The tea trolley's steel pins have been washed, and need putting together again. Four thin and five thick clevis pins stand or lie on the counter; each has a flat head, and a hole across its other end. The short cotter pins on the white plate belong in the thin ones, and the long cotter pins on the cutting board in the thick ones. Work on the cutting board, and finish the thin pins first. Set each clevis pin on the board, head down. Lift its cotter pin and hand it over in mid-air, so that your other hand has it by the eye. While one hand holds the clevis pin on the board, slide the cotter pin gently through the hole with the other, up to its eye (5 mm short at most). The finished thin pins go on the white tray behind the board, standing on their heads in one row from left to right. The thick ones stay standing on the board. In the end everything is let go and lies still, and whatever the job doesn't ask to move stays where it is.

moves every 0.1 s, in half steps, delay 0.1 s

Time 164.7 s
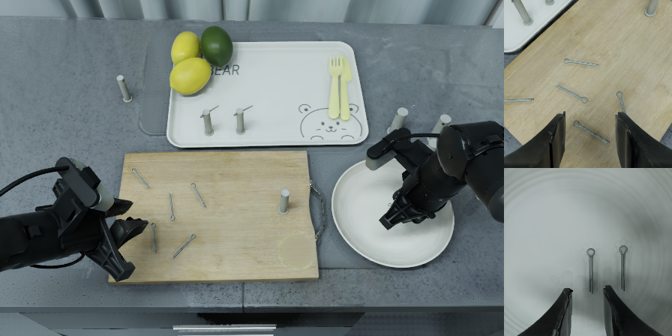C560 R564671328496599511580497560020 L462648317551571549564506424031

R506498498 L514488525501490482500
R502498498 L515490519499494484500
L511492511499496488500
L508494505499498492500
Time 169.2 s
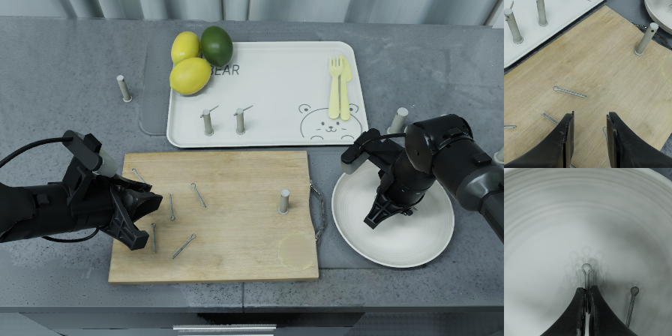C560 R558674332501599511568491573002 L469645323562566543566485427019

R441452522534452498499 L548498495475508480500
R441454516532452496499 L548498493474508478500
R439454514532452496499 L549498491474508478500
R437454512534452496499 L549498489474508478500
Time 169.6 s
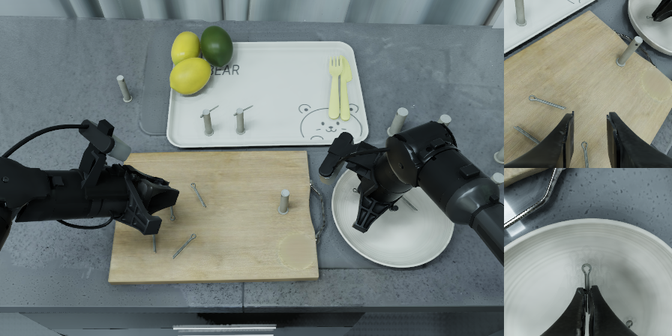C560 R549670334497597524547480586002 L475645325569564534563470429019

R437452512534452496499 L551496489475510480500
R434450508534454498499 L553496486475510480500
R434448506536454498499 L553494484474512478500
R432446504536452498499 L555494480474512478500
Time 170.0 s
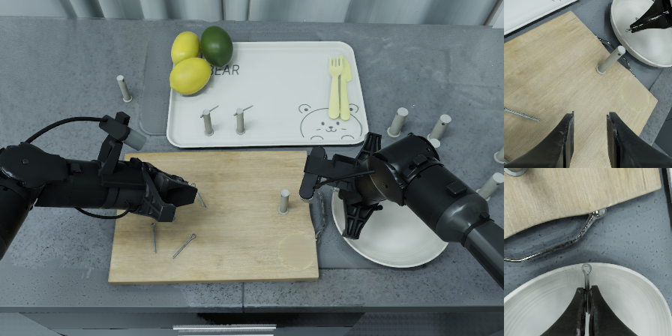C560 R540667334493593535524468592002 L481646325575561524558455432019

R430444503536452498499 L557494478474512478500
R430444501536452498499 L555494476477512479500
R428442497538452499499 L550492473479512481500
R427440493538452501499 L546490471483512483500
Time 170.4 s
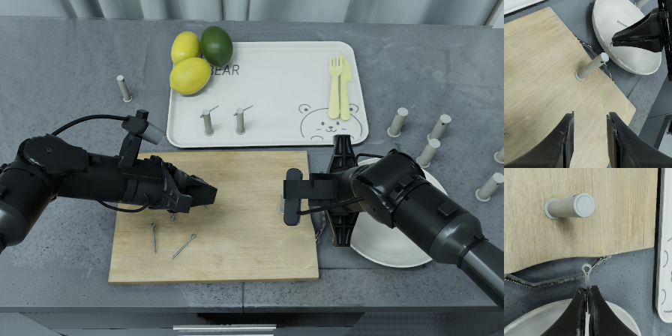C560 R530663332485589544499456590002 L488648326581557514552442437019

R427438491538454501499 L542488469485514485500
R429436489538456501499 L538488469487512487500
R433438488536458502499 L534486470489512489500
R448446495530468504499 L528484470491510491500
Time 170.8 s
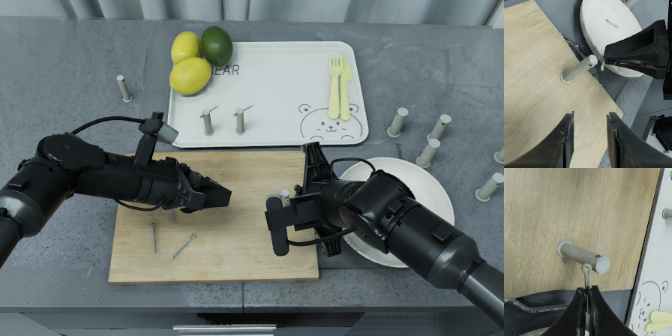C560 R520659329476583550477445580002 L493650325584554509547436440019

R454448497528474506499 L524484470493510490500
R458450497526476506499 L522484470493510490500
R460448497525478508499 L522484470493510490500
R462450499523480509499 L520484469493510490500
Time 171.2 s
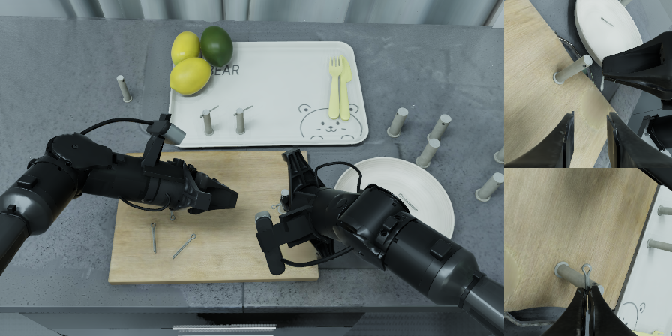C560 R515657326470579553466439571002 L495650324585553506546433441019

R466452500523484509499 L518482469495510492500
R466452500521484509499 L518482469495510492500
R470454504519488509499 L516482469495510492500
R472454504519488509499 L516484469495510492500
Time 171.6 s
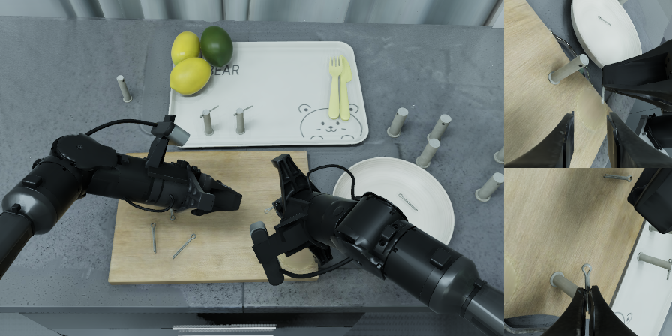C560 R513656324466577554460436566002 L497651324585552505545433441019

R470452502519488511499 L518484469495510492500
R472452504519488511499 L518484469495510492500
R476454506517490511499 L514482471495510492500
R480458507515494511499 L510482473497508492500
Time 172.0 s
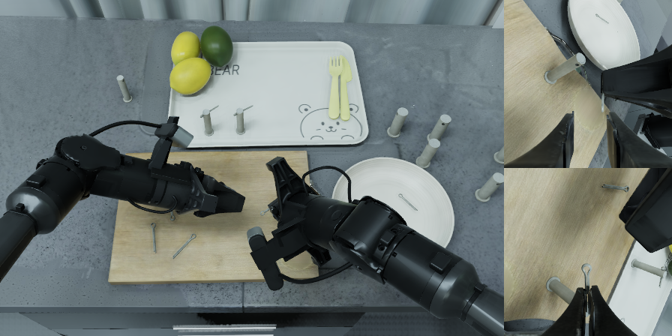C560 R511655324464576555457435563002 L498651323585552504544432442019

R480458507513496511499 L510482473497508492500
R480460507513496511499 L510480471497508492500
R481458509513496511499 L510482471498508494500
R485464509511496509499 L508484473498508494500
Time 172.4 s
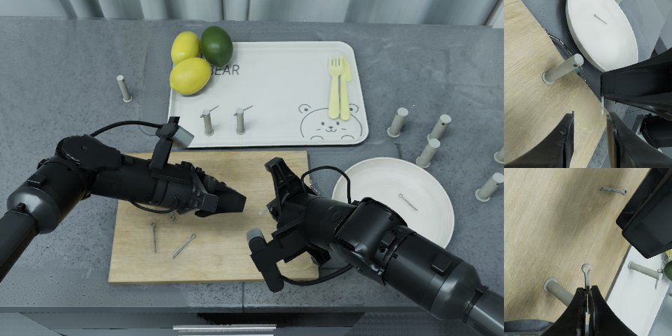C560 R510654323463575555456434561002 L498651323586551503543431442019

R488472507509498507499 L505488480500506496500
R492480505506498506499 L503490488
R494488502 L502496494
R498494502
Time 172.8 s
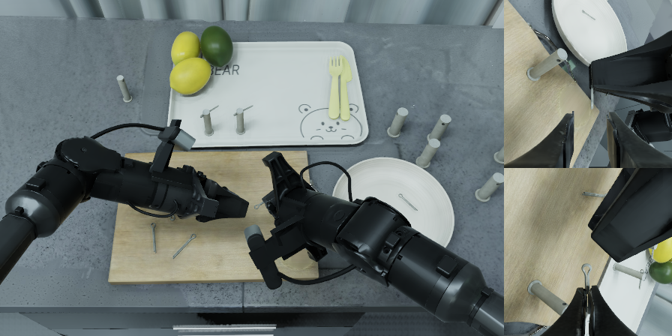C560 R509650324460571558458429557002 L499649320587549500540430441019

hold
hold
hold
L506502500
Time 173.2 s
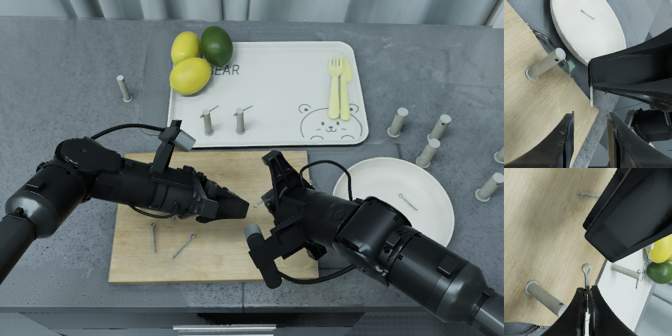C560 R508650325459571558458429557002 L499649320587549500540430441019

L512506499500502498500
L512508499
L512510503
L514516505
L511516507
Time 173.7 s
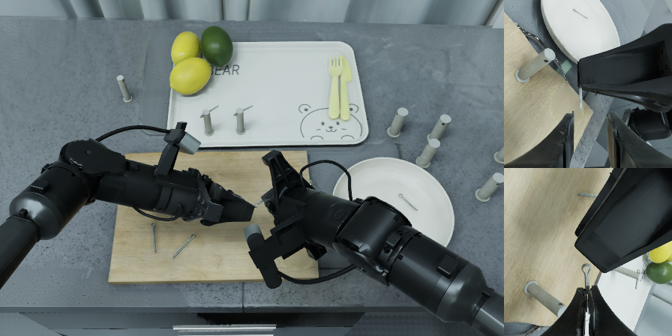C560 R508650325459570558458429557002 L501649318588548498537430440019

L509516509
L509516509
L507514510
L503512510
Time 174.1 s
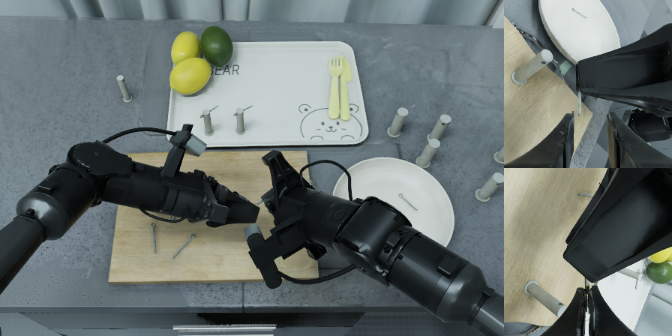C560 R508650325459570558458429557002 L503650318588548498537429440019

L501512510
L501510510
L501510510
L501510508
L500508506
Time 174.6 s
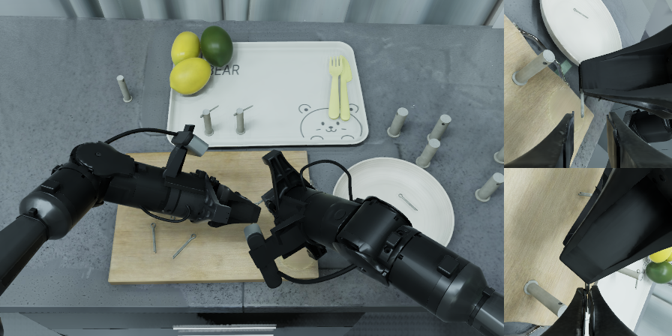C560 R509650325459570558458429557002 L503650319588548498538429440019

L500504504
hold
hold
hold
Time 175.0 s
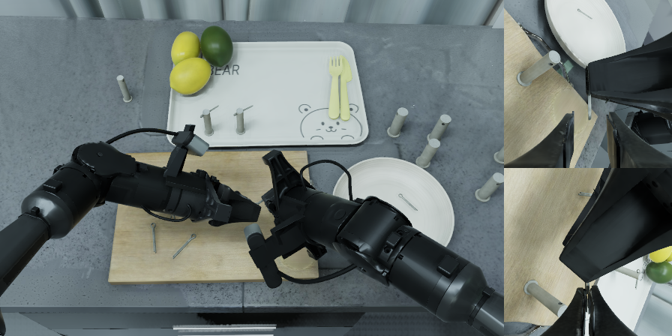C560 R509650325459570558458429557002 L503651319587549499539429441019

hold
L500500500500500500481
L500500500500500500481
L500500500502500500494
hold
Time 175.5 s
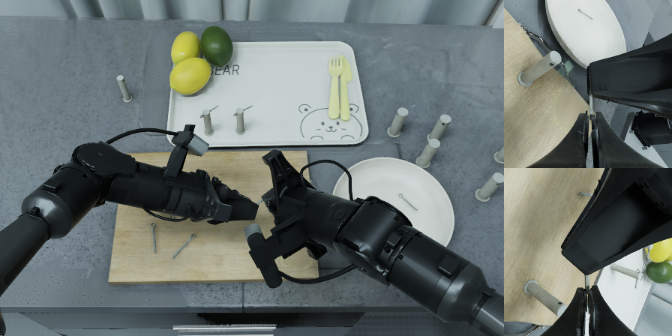C560 R509650325459570558458429557002 L503651319587549499539430441002

hold
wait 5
R498502500500500500514
R498502500500500500513
R498502500500500500509
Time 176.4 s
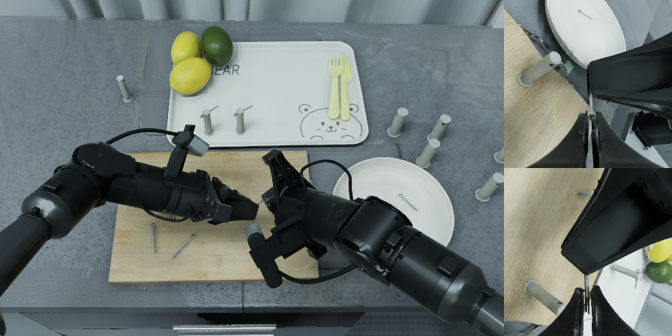C560 R509649325459570558458429557009 L503651319587548499539430440002

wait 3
R513490485494502500500
R524476470490504501500
R534496470478510505500
R536522476467516510500
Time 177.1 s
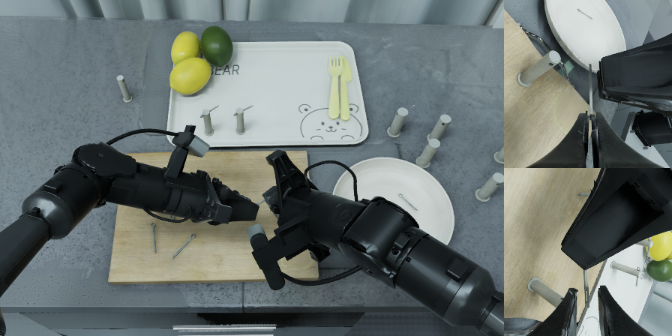C560 R510648323459571557460430559013 L503651319587549499538430440002

R533546484459518515512 L492510499507498510499
R531560482455518515512 L486520497515498517499
R527562480453518517507 L484530495524500524499
R521562481453518519500 L486536495526502528499
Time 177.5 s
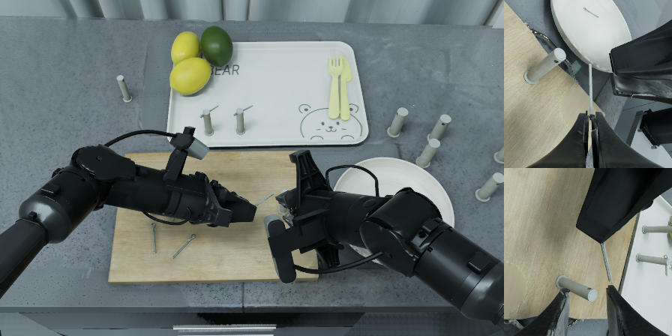C560 R515652321457577547476440577025 L502653319584554503543436436002

R515558481453518523500 L486536499530502528499
R513556481454518525500 L484534503532502528499
R509550483454520527500 L485532509534502526499
R505546484456520529500 L485528513536502526499
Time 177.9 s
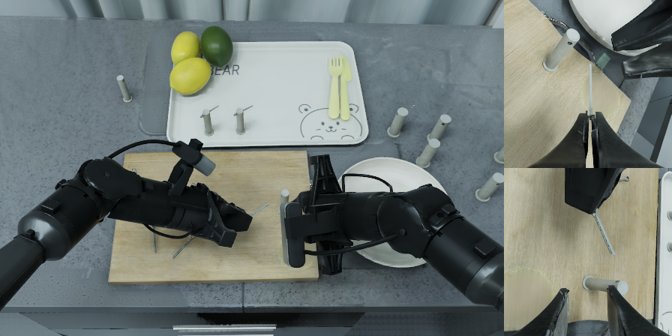C560 R517657320451579538492452588025 L500657318577563510549451428002

R503540488456520531500 L485524517538502526499
R501536490458520535500 L487522519540502525499
R502530494460522537500 L487518523540502523499
R500526496460522539500 L490514525542502523499
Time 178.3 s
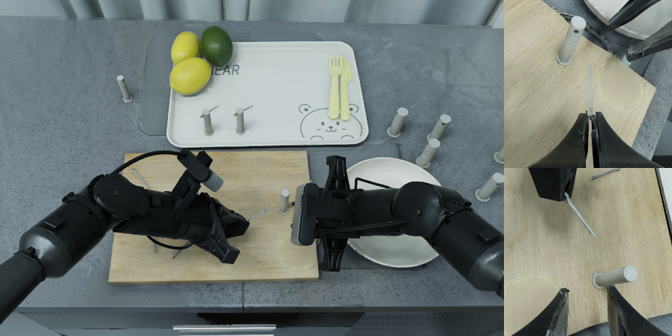C560 R519660322444576533512468594025 L499660318570569518551469420002

R500520502464522538500 L492508529539502521499
R498516502468520538500 L494506530537502518499
R496512494474514532500 L494504528529500514499
R491512493478508528500 L494502528525500510499
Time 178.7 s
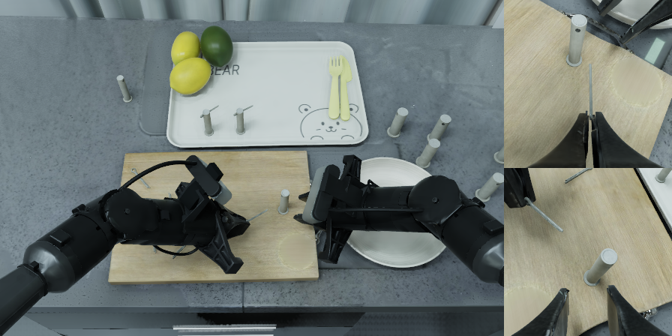C560 R521662326437569534531482593025 L499662319565571527551485415002

R491510493479506523500 L496500528523500511499
R492510495479506523500 L498500528523500509499
R491508489481504521500 L498500528521498509499
R487510489483502519500 L498502528519498509499
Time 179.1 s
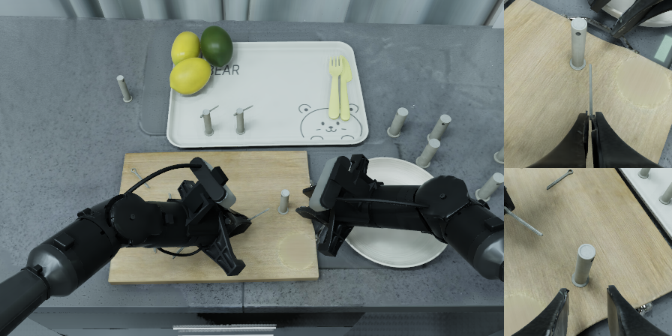C560 R522663329434566537540488591025 L500662319564571530550492414002

R485514487485502519500 L500504530518498507499
R485512485485498517500 L500504528516498507499
R485508481487496515500 L498504528514496505499
R482504477487494515500 L496504526510496505499
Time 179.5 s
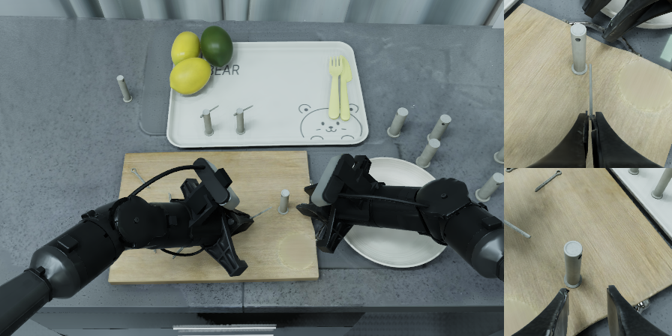C560 R523665330434564539544491589025 L501662320564570532549495413002

R482502475489492513500 L494504524510496505499
R482502475489492513500 L494504524510496505499
R482502475489492513500 L494504524510496505499
R482502475489492511500 L495504520508496505499
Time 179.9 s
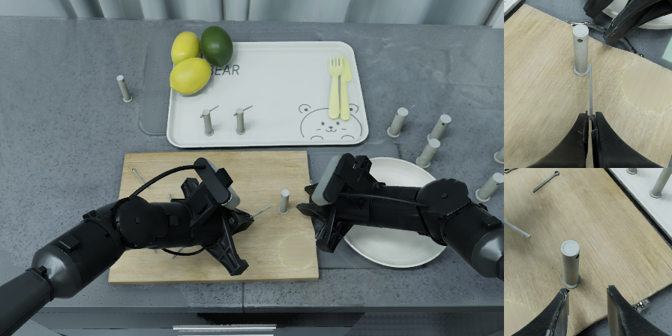C560 R523665330433563539545493589025 L500662321563570534550497413002

R485500479491492509500 L497500514506498504499
R489498483494492506500 L499498508
R493498488496496504500 L500496506
R496498494 L500496504
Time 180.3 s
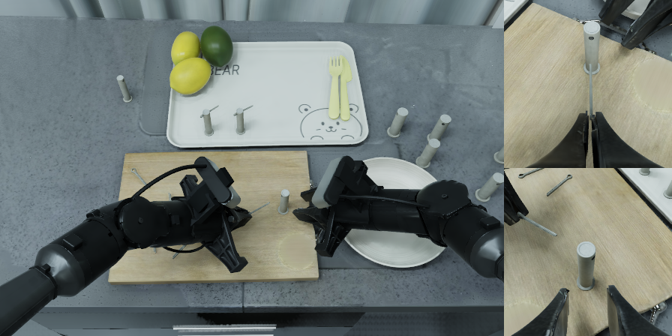C560 R521665328430562535543498590025 L500663323561570536550500414002

L500496502
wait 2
R488506505 L504498504500502500499
R481512511 L508498505500504502499
R481512513 L506498504
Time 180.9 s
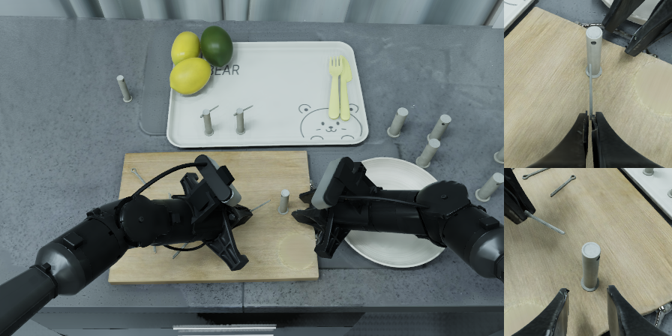C560 R520666327429562533542500591025 L500662324561570537550501414002

R483512517 L506500500
R485506519 L508502497496506502499
R487504519506500500500 L508502497496506502499
R487502519506500500500 L508502495496506502499
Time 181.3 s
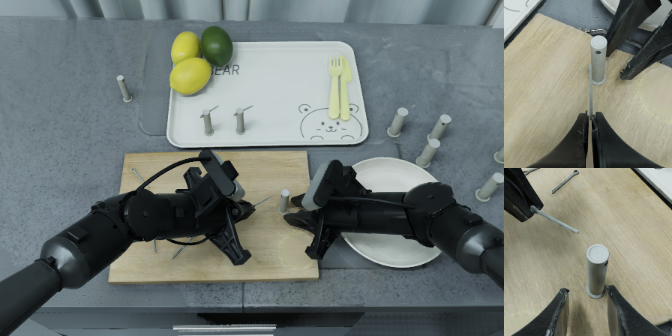C560 R517669328429563532542502591025 L501662325561570537549502413002

R487502517506500500500 L506502496496506502499
R489500515506500498500 L506502496496506502499
R489500515506500498500 L506500498496506502499
R489500515506500498500 L506500498496504502499
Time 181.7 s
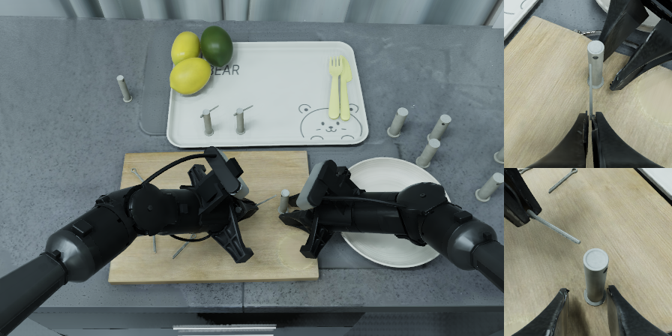C560 R516671329429563532542502591025 L502662326561571535547502412002

R491496513506500500500 L504500496
R495494510508500499500 L502502496
R497490510508500499500 L502502494
R497490508506500498500 L501502492
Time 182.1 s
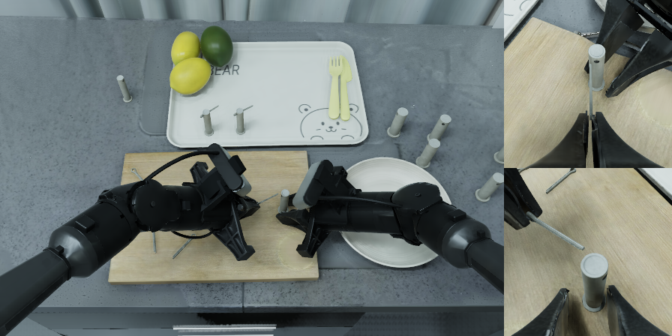C560 R515672330429562532542501591025 L503662326561572534547502412002

R498492506 L501502492
R498492506 L501502492
R498494506 L502500494
R500494504 L500500496
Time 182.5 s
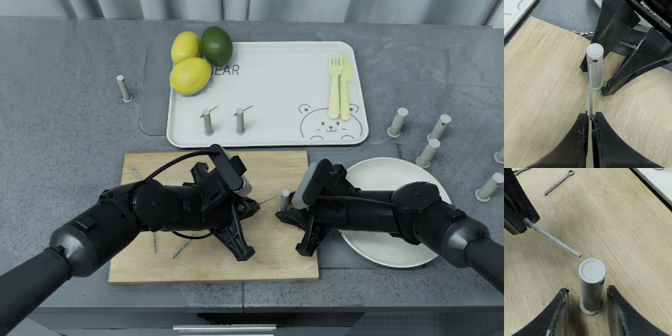C560 R515671330429562533542500591025 L503662326561572533546502411002

R500496502
hold
hold
hold
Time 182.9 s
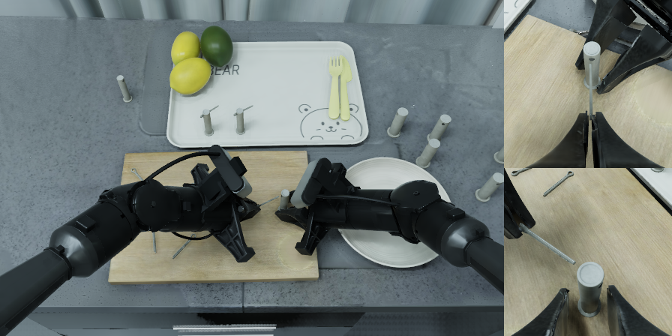C560 R515671331429563533542499591025 L503662325561572532546501411002

R500498500502500500474
R500498500502500500474
R500498500500500500487
R500498500500500502488
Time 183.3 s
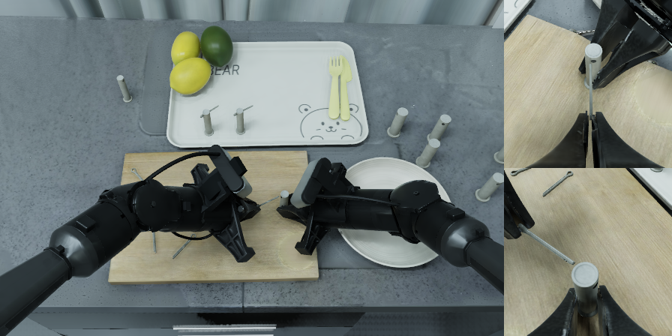C560 R515671331430563533542499591013 L503662325561572532546501411002

R500498500500500502488
hold
R500502498
R500506498
R500506498
R502508498
R502508496
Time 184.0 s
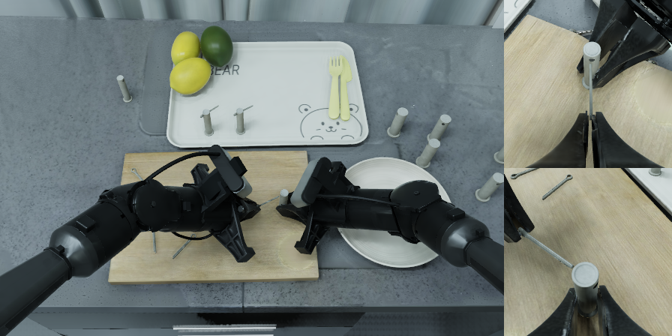C560 R514671331429562534542498591013 L503662325561572532546501411002

R502508496
R502508496
R502508496
R502508498
R502506498
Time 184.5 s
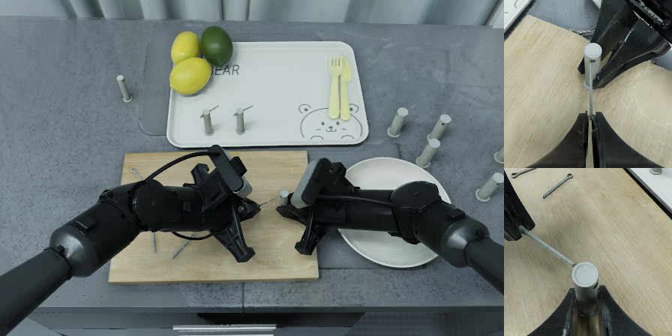C560 R514671331429562534542498591012 L503662325561572532546501411002

hold
hold
hold
L502498498
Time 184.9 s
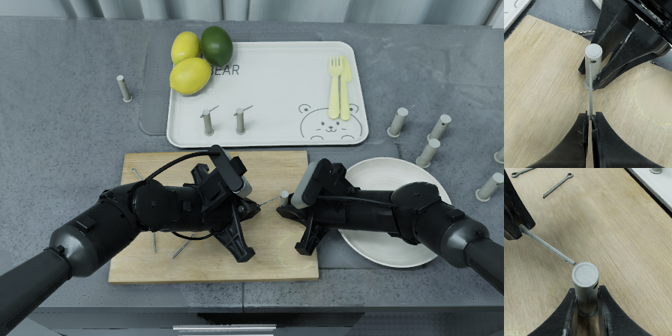C560 R515671331429562534542499591012 L503662325561572532546501411002

L504498496
L502498498
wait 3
L504500500
L506500500
L506498502
L506498504
L504498506
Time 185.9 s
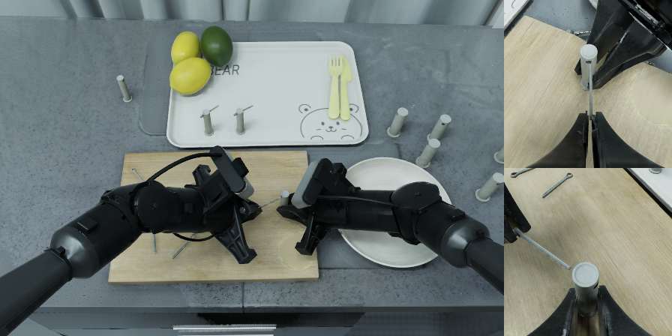C560 R515671331429562534542499591012 L504662325561572532546501411002

L504500506
L502502506
L502502504
L502504504
L502504504
L500504504
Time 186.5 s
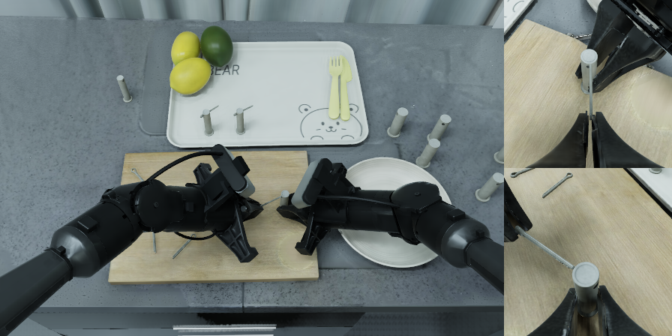C560 R515671331429562534542499591012 L504661325561572532546501411002

hold
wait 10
L502500502
L504500502
L504500502
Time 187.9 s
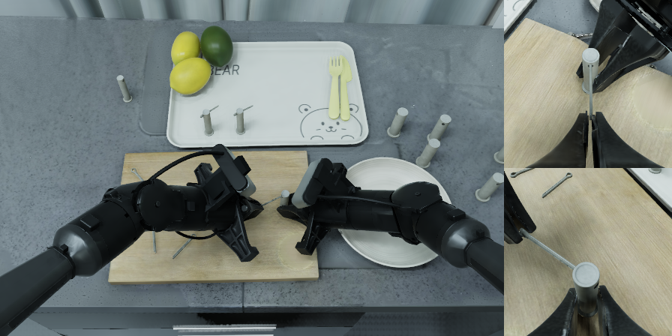C560 R515671331429562534542499591013 L504662325561572532546501411002

hold
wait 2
L506500504
L512500505
L512500505
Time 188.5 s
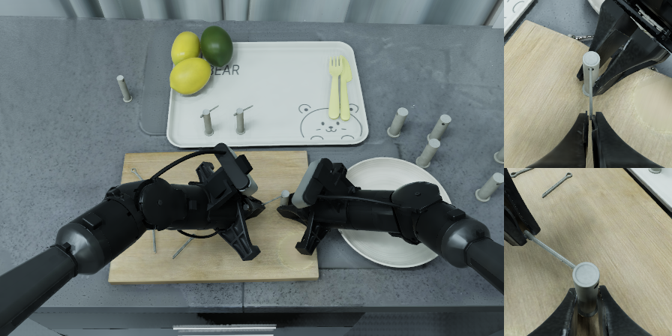C560 R515671331429562534542499591013 L505662326561572532546501411002

L512500505
L512500505
L512500505
L512500505
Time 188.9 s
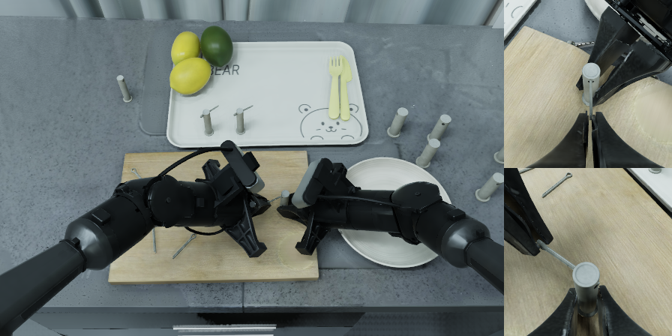C560 R515671331429562534542499591013 L507662327561572532546501411002

L512500505
L510500505
L512500505
L514500505
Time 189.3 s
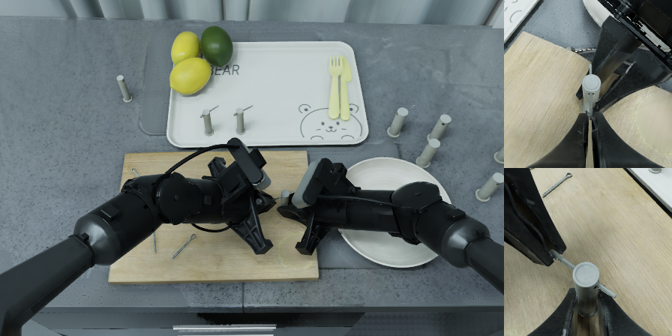C560 R515671331429562534542499591013 L510662328561572532546501411002

L510500503
L508498503
L508500503
L508500503
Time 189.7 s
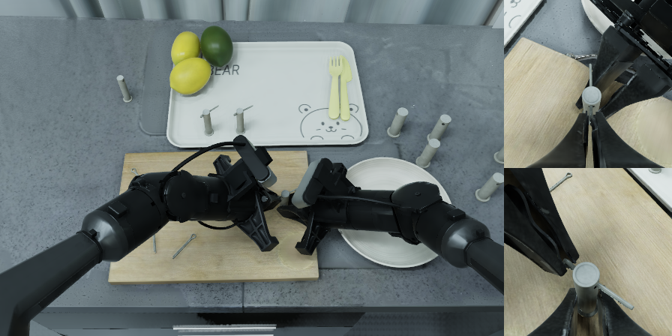C560 R515671331429562534542499591013 L511662329561572532546501411002

L508500503
L506500502
L506500502
L500500500
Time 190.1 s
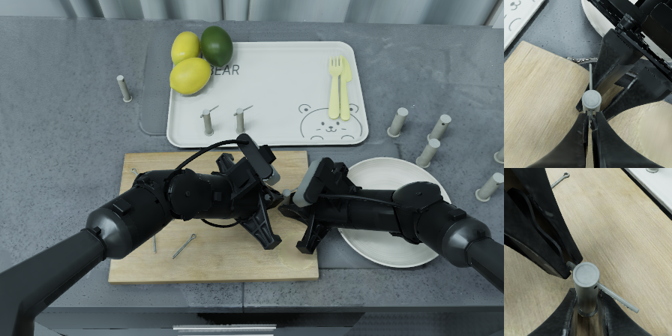C560 R515671331429562535543499590013 L512662330561572533546501411002

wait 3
L498500498
L494500496
L494500496500500500514
L494500496500500500509
L496500496500500500505
L496500496
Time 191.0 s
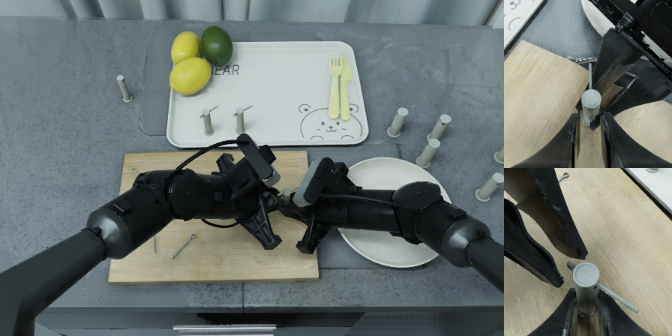C560 R515671331429562535543499590013 L512662330561572532546501411011

L496498498
L498496498
L500494500
L494496496
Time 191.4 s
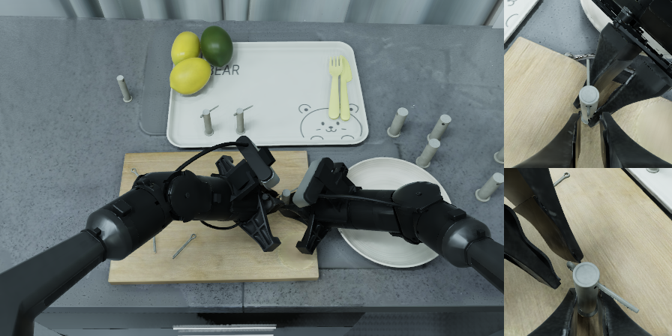C560 R515671331429562534543499590013 L512663329561573532546501411011

L490498495
L486498493
L484500495
L482500495
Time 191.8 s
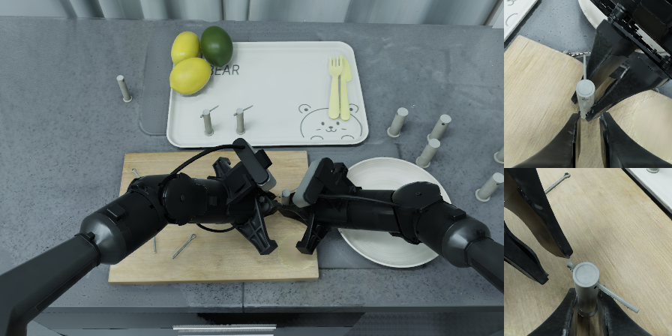C560 R515671331429562534543499590013 L511662328561572532545501411011

L488502497
L492502499500500500489
L496502500498500500489
hold
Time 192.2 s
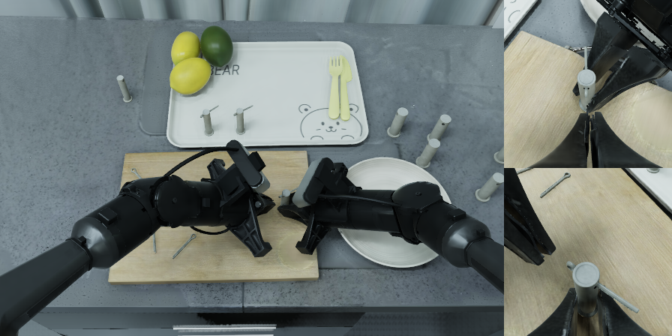C560 R515671331429562534543499590013 L509662327561572532545502411000

hold
hold
hold
hold
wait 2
